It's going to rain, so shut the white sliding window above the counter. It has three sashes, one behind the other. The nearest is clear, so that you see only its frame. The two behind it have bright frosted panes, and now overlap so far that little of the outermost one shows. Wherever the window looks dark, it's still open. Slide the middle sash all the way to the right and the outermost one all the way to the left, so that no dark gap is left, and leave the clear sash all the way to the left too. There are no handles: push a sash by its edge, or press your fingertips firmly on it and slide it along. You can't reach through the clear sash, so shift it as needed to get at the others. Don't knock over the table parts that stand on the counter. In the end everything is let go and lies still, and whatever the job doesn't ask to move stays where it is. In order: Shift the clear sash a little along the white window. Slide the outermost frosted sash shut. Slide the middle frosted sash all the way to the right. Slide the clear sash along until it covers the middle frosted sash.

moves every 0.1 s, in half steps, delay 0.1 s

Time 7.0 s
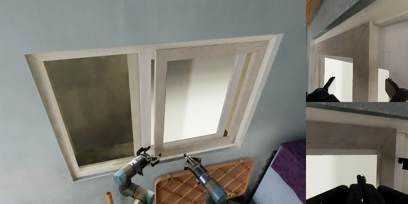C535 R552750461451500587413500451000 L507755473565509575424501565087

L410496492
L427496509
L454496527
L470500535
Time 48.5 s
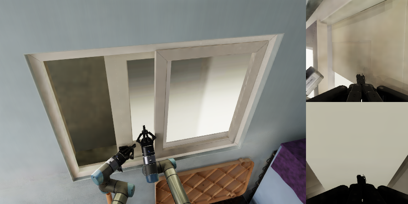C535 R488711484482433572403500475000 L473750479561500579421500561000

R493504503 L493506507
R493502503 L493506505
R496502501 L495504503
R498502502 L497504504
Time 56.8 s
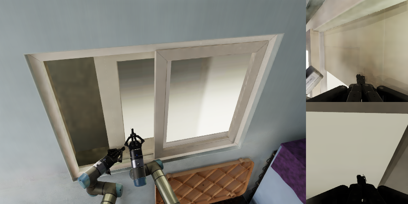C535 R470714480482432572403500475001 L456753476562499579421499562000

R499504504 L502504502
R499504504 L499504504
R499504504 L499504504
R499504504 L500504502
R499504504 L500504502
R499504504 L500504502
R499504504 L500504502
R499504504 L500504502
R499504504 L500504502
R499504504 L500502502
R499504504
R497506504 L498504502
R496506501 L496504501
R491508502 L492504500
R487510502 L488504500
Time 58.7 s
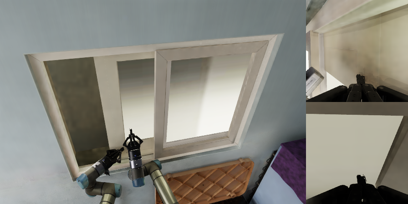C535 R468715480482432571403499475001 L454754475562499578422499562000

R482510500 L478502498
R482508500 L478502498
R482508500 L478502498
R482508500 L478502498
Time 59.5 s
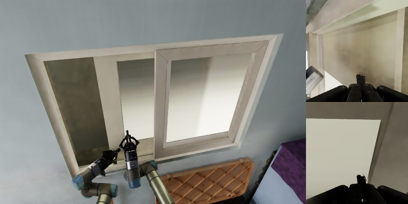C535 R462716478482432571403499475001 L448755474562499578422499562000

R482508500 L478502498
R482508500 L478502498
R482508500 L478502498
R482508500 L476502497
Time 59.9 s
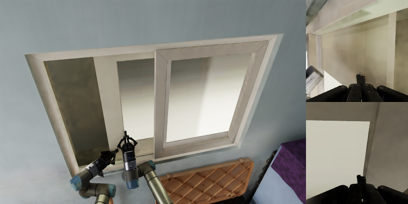C535 R459716477482432571403499475001 L445755473562499578422499562000

R482508500 L478502498
R481510502 L478502498
R481510502 L478502498
R482508500 L478502498
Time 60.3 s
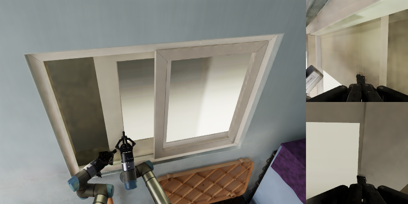C535 R457717477482432571403499475001 L442755472562499578422499562000

R484508501 L478502498
R484508501 L480502498
R487508502 L484502499
R489508502 L488502500
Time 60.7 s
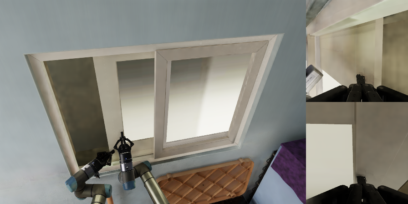C535 R454717476482432571403499475001 L439756472562499578422499562000

R493506503 L492502500
R495506503 L492500500
R497506504 L494500501
R499506504 L496500501
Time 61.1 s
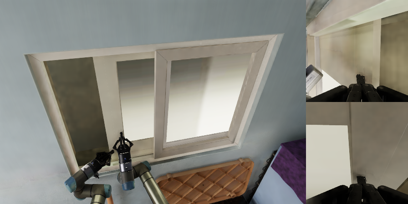C535 R453718476482432571403499475001 L438756471562499578422499562000

R499506504 L496500501
R499504504 L496500501
R499504504 L496500501
R499504504 L496500501
R499504504 L496500501
R499504504 L496500501
R499504504 L496500501
R499504504 L496500501
R499504504 L496500501
R505504497 L501500496
R508504491 L506500489
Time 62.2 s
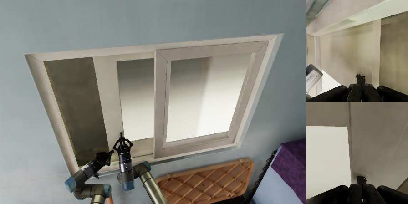C535 R453718476482432572403500475001 L438756471562499578422499562000

R523498488 L521498486
R533492488 L535494487
R555486501 L555490501
R569482510 L571486512
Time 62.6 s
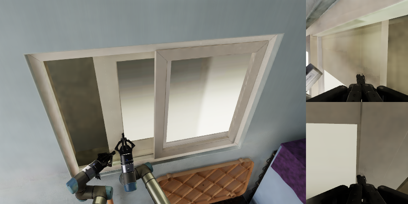C535 R456718474482433572403500475001 L441756470562500579421500562000

R594476521 L593482523
R603474523 L605482528
R607474526 L609482528
R603474525 L605484528498498500500
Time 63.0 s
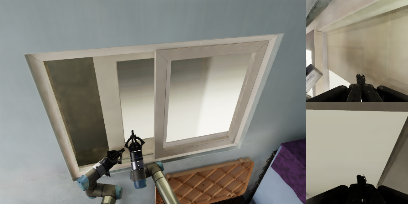C535 R473715478482433572403500475001 L458752473562499579421500562000

R583480521 L585488524
R565484520 L567492522
R537490518 L539496520
R523494519 L522500521
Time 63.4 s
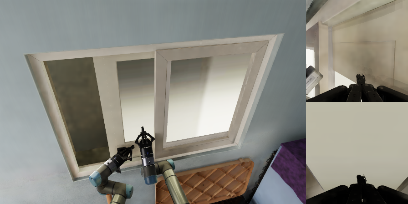C535 R486712482482433572403500475001 L471750477561500579421500561000

R505498513 L505500515
R500504512 L502502511
R494504507 L497502505
R495504505 L495502505
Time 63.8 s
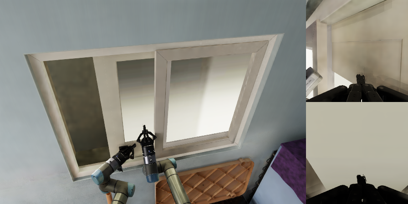C535 R489711484482433572403500475001 L474750480561500579421500561000

R493506505 L493502503
R493506505 L493502503
R491506502 L493504503
R491504502 L493504503
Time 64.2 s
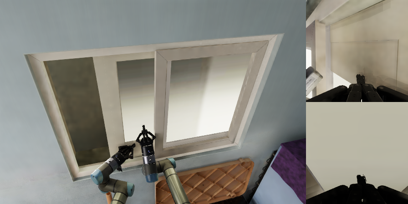C535 R488711484482433572403500475001 L473750480561500579421500561000

R494504501 L496502501
R497504504 L496502501
R499504504
R499502504
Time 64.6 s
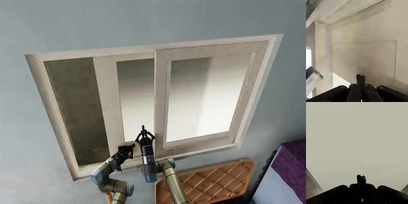C535 R487711484482432572403500475001 L472750480561500579421500561000

R499504504
R499504504
R499504504
R499504504
R499504504
R500504502
R500504502
R499504504
R499502504
R499502504
R499504504
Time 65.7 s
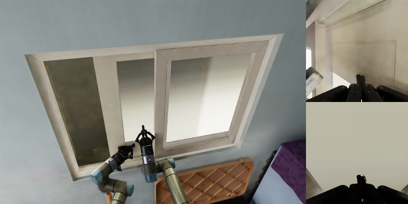C535 R487711484482432571403500475001 L472750480561500579421500561000

R499504504
R498506502 L496502501
R496506501 L494502501
R491508502 L490504500
R489506502 L486504499
R485508501 L482504498
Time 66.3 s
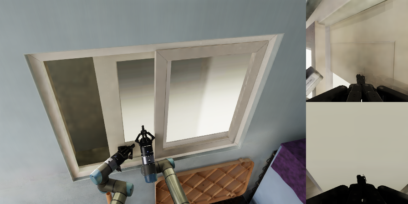C535 R486711484482432572403499475001 L472751480561500579421500561000

R484508501 L482502498
R482510500 L480502498
R482508500 L478502498
R480510500 L476502497
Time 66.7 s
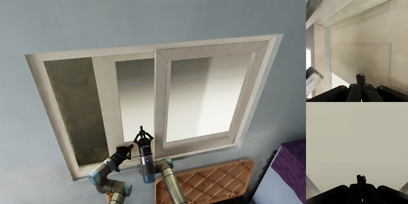C535 R484712483482432571403499475001 L469751479561500579421500561000

R482508500 L478502498
R480508500 L478502498
R482508500 L478502498
R482508500 L478502498
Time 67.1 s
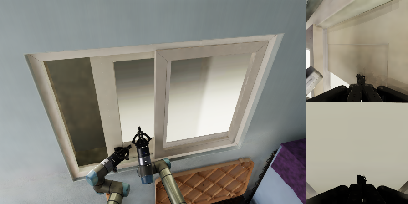C535 R481712483482432571403499475001 L466751478562500579421500562000

R482508500 L478502498
R482508500 L478502498
R480508500 L478502498
R482508500 L478502498
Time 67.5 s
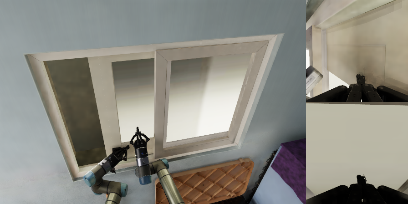C535 R478713482482432571403499475001 L463752478562500579421500562000

R482508500 L478502498
R482508500 L478504498
R482508500 L478504498
R482508500 L478504498
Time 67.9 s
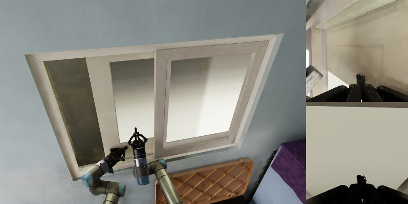C535 R475713481482432571403499475001 L460752477561500579421500561000

R482508500 L478502498
R480508500 L478502498
R482508500 L476502497
R482508500 L478502498
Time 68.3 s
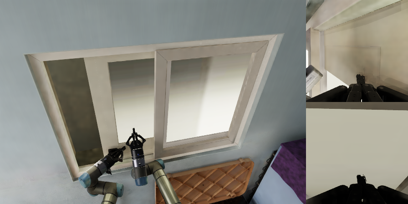C535 R472714480482432571403499475001 L456752476562500579421500562000

R482508500 L478502498
R482508500 L478502498
R480508500 L476504497
R482508500 L478504498
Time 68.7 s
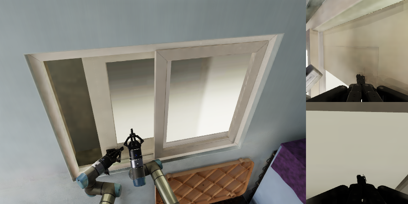C535 R469714480482432571403499475001 L453753475562500579421500562000

R479508502 L478504498
R481508502 L478502498
R481508502 L478502498
R481510502 L478504498
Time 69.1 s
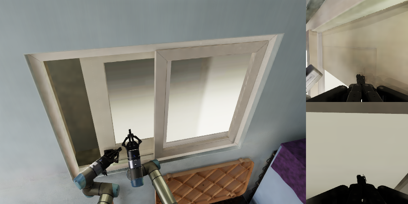C535 R466715479482432571403499475001 L450753475561500579421500561000

R482510500 L478504498
R479510502 L478504498
R481510502 L480502498
R481510502 L478502498
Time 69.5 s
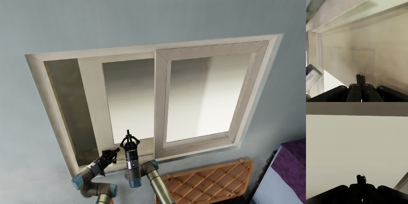C535 R463715478482432571403499475001 L447753474561500579421500561000

R481510502 L478504498
R481510502 L478504498
R479510502 L478504498
R479510502 L480504498
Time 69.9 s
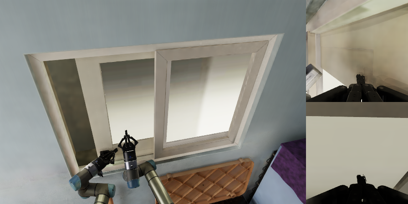C535 R460715478482432571403499475001 L444754473561500579421500561000

R479510502 L478504498
R481510502 L478504498
R481510502 L478504498
R482510500 L480504498
